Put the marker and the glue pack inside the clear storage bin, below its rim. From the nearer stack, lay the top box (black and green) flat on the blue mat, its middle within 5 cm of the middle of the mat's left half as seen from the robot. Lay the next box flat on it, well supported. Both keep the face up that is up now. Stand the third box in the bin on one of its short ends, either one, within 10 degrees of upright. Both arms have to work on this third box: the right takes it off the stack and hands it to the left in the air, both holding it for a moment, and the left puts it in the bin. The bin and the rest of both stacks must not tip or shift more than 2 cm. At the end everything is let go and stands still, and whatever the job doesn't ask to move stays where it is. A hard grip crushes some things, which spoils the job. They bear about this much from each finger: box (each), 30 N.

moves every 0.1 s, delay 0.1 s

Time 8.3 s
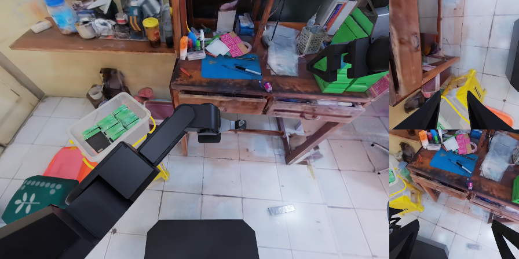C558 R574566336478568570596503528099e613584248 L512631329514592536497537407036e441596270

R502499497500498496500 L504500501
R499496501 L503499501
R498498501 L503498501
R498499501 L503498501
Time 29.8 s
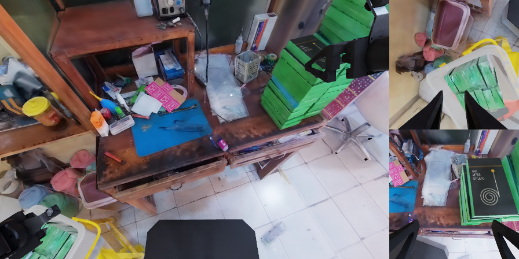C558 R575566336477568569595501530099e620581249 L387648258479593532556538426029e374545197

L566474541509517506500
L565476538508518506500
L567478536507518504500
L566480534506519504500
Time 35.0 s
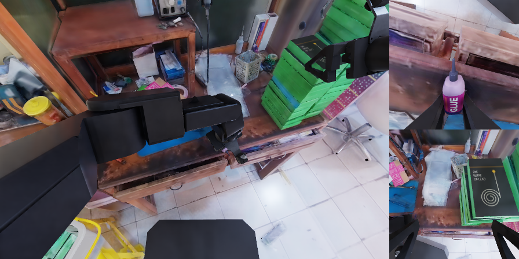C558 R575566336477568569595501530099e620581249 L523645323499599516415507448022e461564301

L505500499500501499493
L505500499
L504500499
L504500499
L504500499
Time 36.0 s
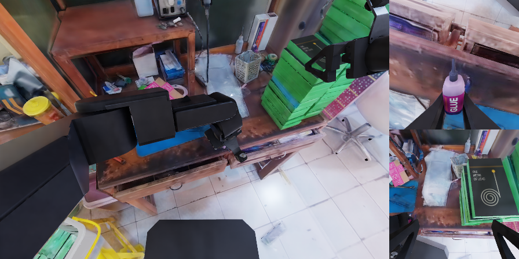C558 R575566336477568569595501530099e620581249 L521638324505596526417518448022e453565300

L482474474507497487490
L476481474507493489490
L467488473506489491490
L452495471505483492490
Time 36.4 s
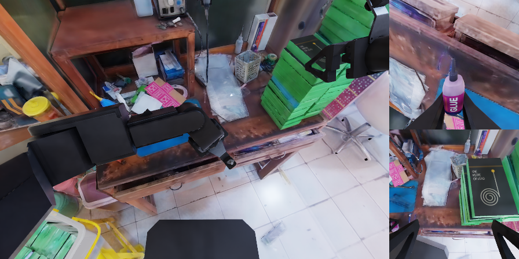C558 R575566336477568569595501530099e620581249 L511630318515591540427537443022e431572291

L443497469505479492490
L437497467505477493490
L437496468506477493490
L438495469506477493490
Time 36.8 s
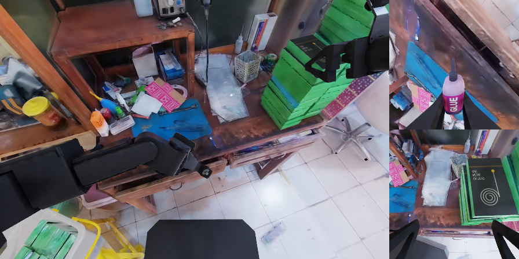C558 R575566336477568569595501530099e620581249 L486630309507585552453549426022e408577270

L437496468505477494490
L437499467504477494490
L438501466503476494490
L438504464501476495490
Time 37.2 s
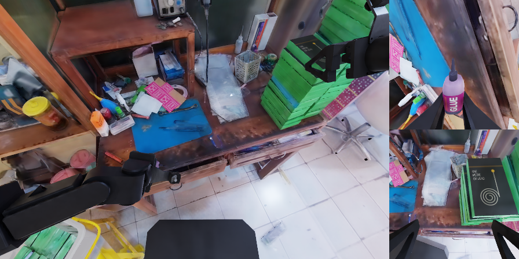C558 R575566336477568569595501530099e620581249 L460630298493580559488558420022e390573247

L440506463499477495490
L440508462497477495504
L440510460495477495500e479469460
L442513459494477495490e482469466
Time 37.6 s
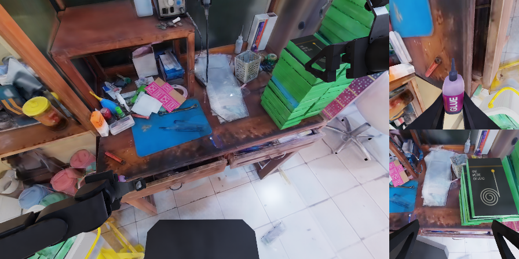C558 R575566336477568569595501530099e620581249 L435633284480582554523557421022e378562230

L442516458492476495490
L441518459490478496490
L440518459490479496490
L442520456489479495490
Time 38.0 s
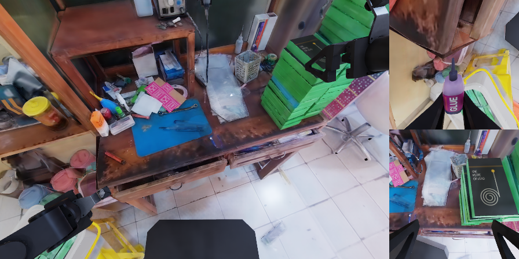C558 R575566336477568569595501530099e620581249 L414640267475590535556544429022e372550220

L442522455488479495490
L442521456488480495490
L441521457488480495490
L442522458488481496490
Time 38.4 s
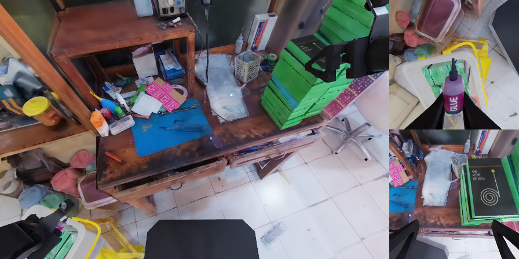C558 R575566336477568569595501530099e620581249 L394649249480597511581523446022e369539219

L443523461489481497490
L452527468491485498490
L458530474492488499490
L476536484496491499504
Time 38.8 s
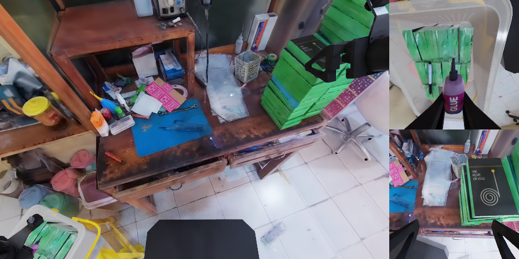C558 R575566336477568569595501530099e620581249 L375659233487599491592509463022e369538218

L488538495500494500500e512539485
L496541501501497500490e515542489
L498544501
L499537506
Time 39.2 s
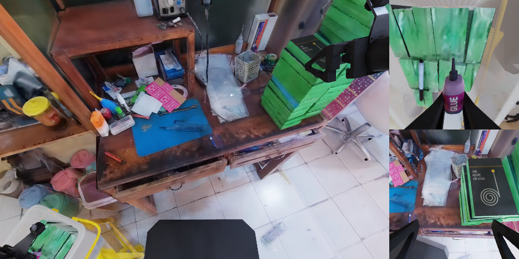C558 R575566336477568569595501530099e620581249 L371674230489599488595507469022e373551214

L499530502
L499520500
L500514501
L502508503
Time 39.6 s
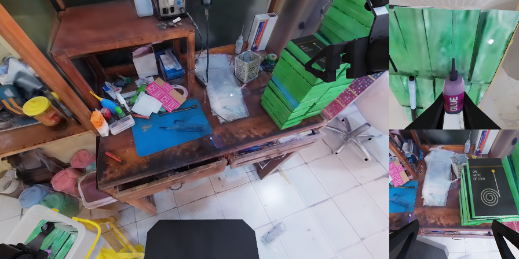C558 R575566336477568569595501530099e620581249 L370684230488599488595508470022e378562215

L503505503
L505502503500501499519
L506502504500501499519
L507502505501501499514
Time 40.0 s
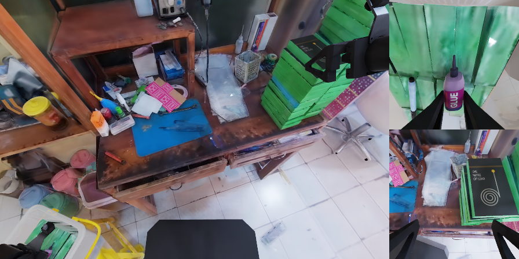C558 R575566336477568569595501530099e620581249 L369685230487598488595509470031e379563215

L507502505
L507502503
L504501501
L502500501
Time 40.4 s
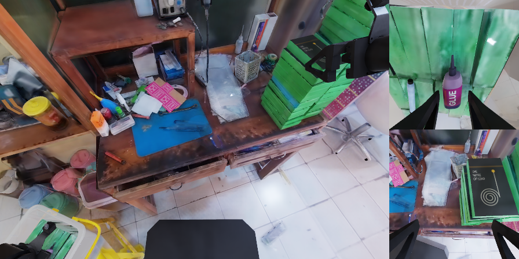C558 R575566336477568569595501530099e620581249 L370685230488599488595508470039e379563215

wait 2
R499500505 L500494501
R498501510499500499500 L500489500
R495501522496500499500e508480524 L500473499
R495504533494502498500e508474534 L495459494
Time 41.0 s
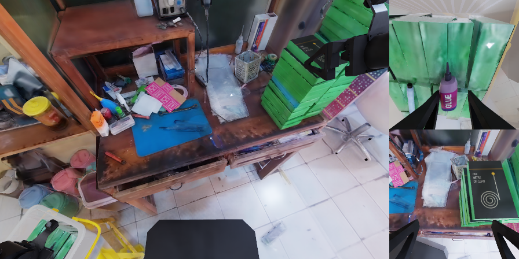C558 R574565338477569569595501531099e619579252 L372684233488599490595508470039e378561215

R495507546491502495500 L498450496500501499500
R494509555490503496500 L507449502502501496500
R489510562489503498500e482471557 L519453508505503492500
R486513563488503498500e480465557 L524457511508504491500
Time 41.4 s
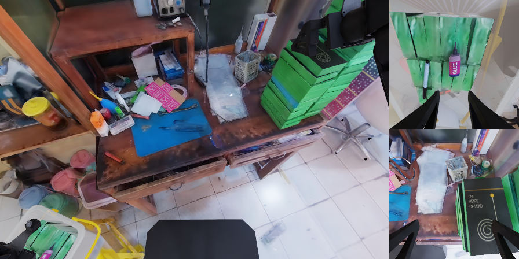C558 R571566356482576562596499528099e618569269 L371666232490599492595507471039e371544215

R492512557488503497500 L535462518512504487509
R490511552489503499500 L545465522515505482509
R489514542490503499500 L552466527518505480510
R492514536491503499500e481471531 L554466528519505479506
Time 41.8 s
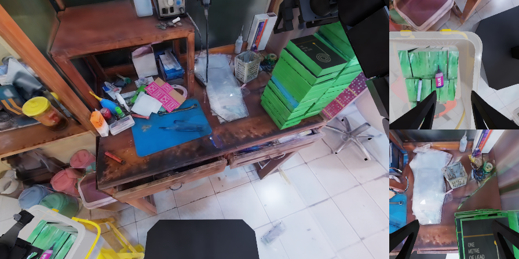C558 R567568377486584552597500526099e609558287 L386652243511598515594495466048e367530220

R497518525494502498500e489476520 L557467529520505478509
R501521517495502497500 L555468529520504479507
R500526507496501499500 L551470527519504480509
R495530502497500500500 L548472525518504481506
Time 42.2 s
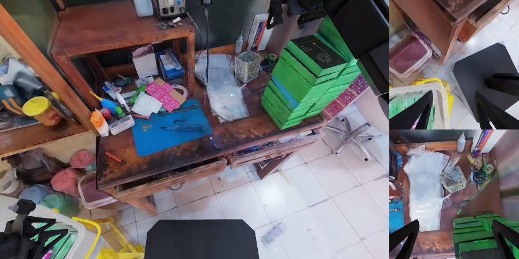C558 R566572387489587548597499523099e605550295 L408638256541581542587479456058e367527221

R496525498 L541477523515503484507
R497523496e501500499 L537478524514502485500e503519480
R498514493e506497498 L528480523513501489505e503517482
R503507488 L522485519510499491500
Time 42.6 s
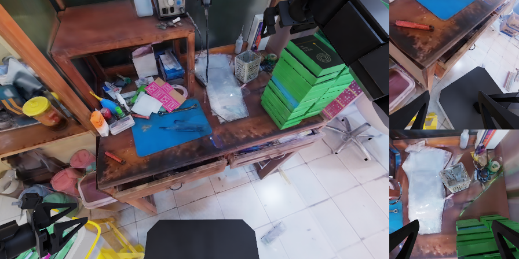C558 R564579387488588547597501524099e604552294 L423629265559560554579471446066e368531217

R513499482 L515491509506501494500
R509498476 L510492509505500496500
R506501472 L504496504
R506500473e523497482 L503497502
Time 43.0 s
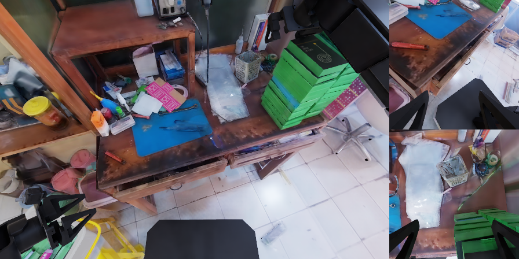C558 R567579381490588546597499523099e609552291 L429626269563551559577470443068e369535213

R507500474e524493483 L502498502
R511501474500499497500 L502498501
R503501480 L501498501
R499504484 L501498501
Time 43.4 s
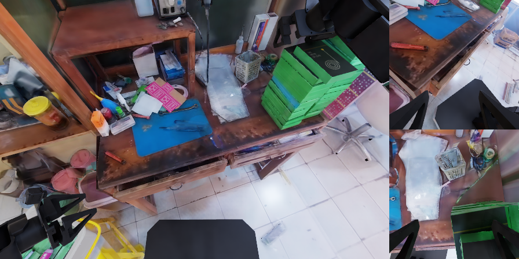C558 R571577373490587548598499522099e617550285 L429626269563550559577470443068e369536213

R498500494e506489499
R499495500e505483504
R499488504498499498500
R497478509
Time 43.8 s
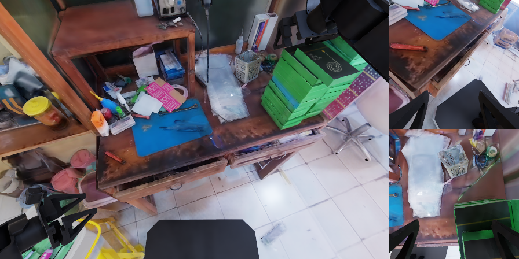C558 R570576370489588547597500524099e619547284 L429626269563550559577470443068e369536213

R500478504501500500500
R501485494502500501500e509485497
R505495475504500501500e522491480
R514499460505499498500
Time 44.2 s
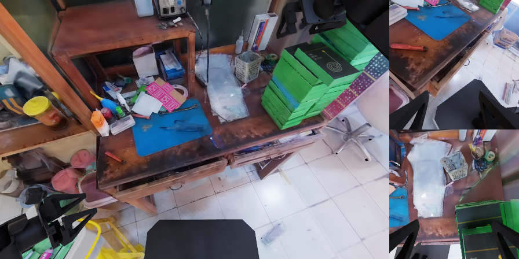C558 R570569370488587548597501522099e621543284 L429626269563550559577470443068e369536213

R519499444508498500500
R517507433507498502500
R517506430507498502500
R517499436509498501500
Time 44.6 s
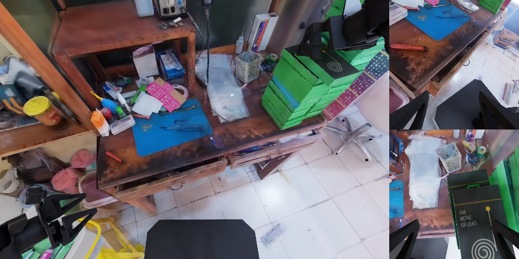C558 R580570351488581557598500521099e635542266 L429626269563550559577470443068e369536213

R519504448506498501500
R522511457504499500500
R523513472503501500500
R520514477500501500500
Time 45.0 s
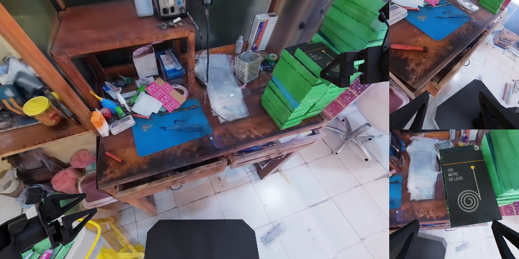C558 R589572333486574566598500520099e645536245 L429626269563550559577470443068e369536213

R514509488
R510506491
R503502496
R503502497
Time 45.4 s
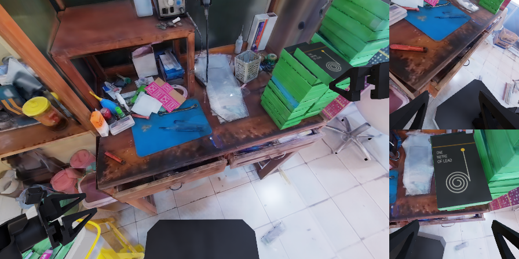C558 R594575329487574566598500520099e647530238 L429626269563550559577470443068e369536213

R501501498
R501501498
R501501498
R501501498
hold
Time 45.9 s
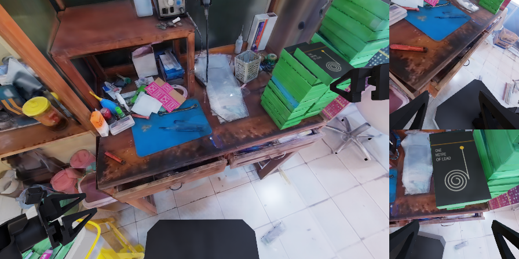C558 R594576329487574566598500520099e647530237 L429626269563550559577470443068e369536213

hold
hold
hold
R500505506
R500509514
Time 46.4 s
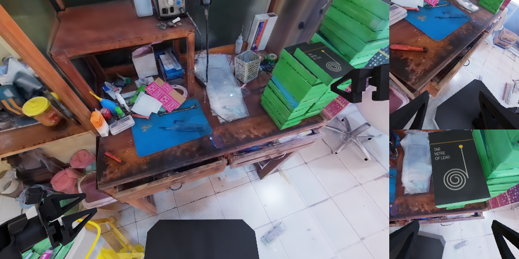C558 R594576328487574566598500520099e647530237 L429626269563550559577470443068e369536213

R504511519
R508514521
R508509520
R506505520
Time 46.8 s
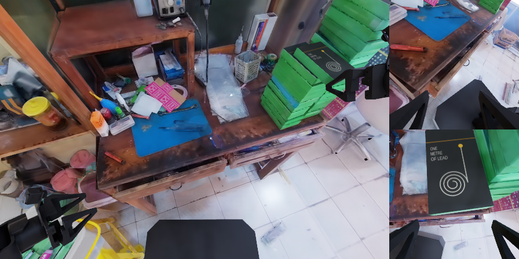C558 R596579333486575565598500521099e646533240 L429626269563550559577470443068e369536213

R496503520501495500500
R493503519501490500500
R497503518500492500500
R498502517500493500500
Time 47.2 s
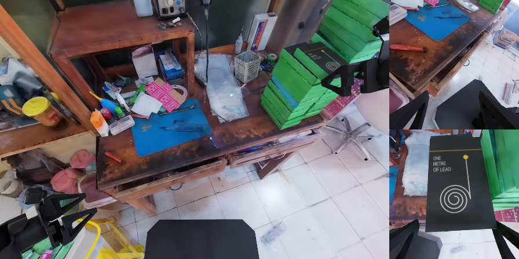C558 R594580338480574564595500531099e645536242 L429626269563550559577470443068e369536213

R498502512501496500495
R501502508500500500495
R500503504500500499492
R500502505500500500492
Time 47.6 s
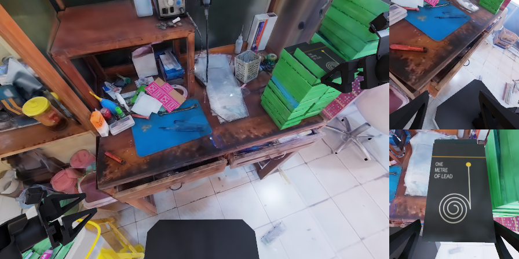C558 R593579341476574563593500536093e645536244 L429626269563550559577470443068e369536213

R499503505500500500492
R499502505500501500492
R498502503500500500494
R498501502500500500495
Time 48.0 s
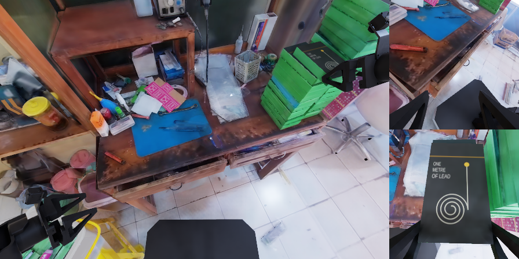C558 R593580341477574563594500535083e645537245 L429626269563550559577470443068e369536213

R500501501500500500495
R499501501500500500495
R500501500500500500506
hold
R499497497
R497492495
R487485489
R479478484
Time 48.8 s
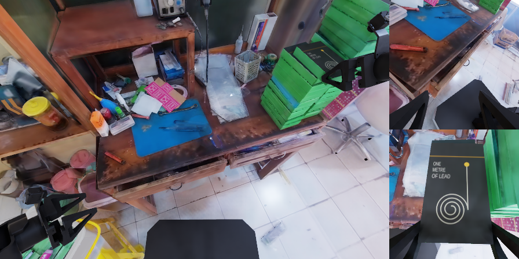C558 R593580341478575563594500534083e644537245 L429626269563550559577470443068e369536213

R461480480502495500500
R451484480502494500500
R437493477502492501500
R424499475502491502500
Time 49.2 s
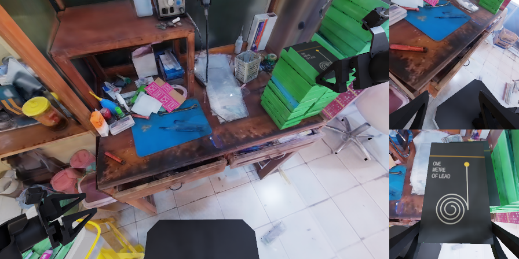C558 R583576335480576562594498533083e643540248 L429626269563550559577470443068e369536213

R420508475501491502500
R419512478502491503500e465549537
R422520481501492503500e457552536
R424525482499494503500
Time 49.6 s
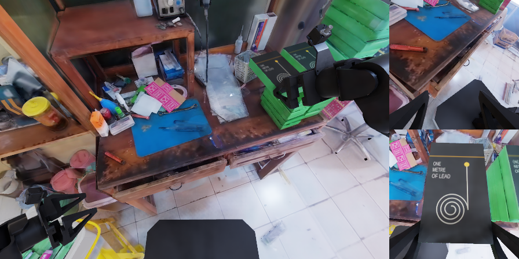C558 R555580329476574563592497539083e631555261 L429626269563550559577470443068e369536213

R429534481497494502500
R431534486498494502500
R438538490498497500500
R439541490497498500500
